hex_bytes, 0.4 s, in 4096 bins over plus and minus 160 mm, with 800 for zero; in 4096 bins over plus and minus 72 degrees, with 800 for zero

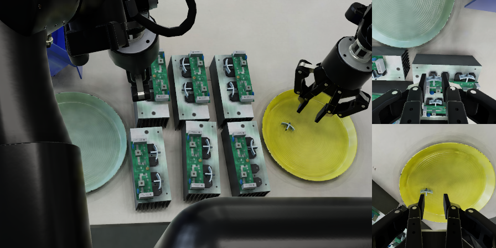R 370 787 397, -9 98 -15, 89 1 -46, 34. L 56 753 403, 17 99 3, -16 0 99, 25. Camera 850, 16 90 40, 98 -17 0

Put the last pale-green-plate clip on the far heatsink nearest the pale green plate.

86A83F8397E57FB7ACA0679A86A82C8087FE81EFFF
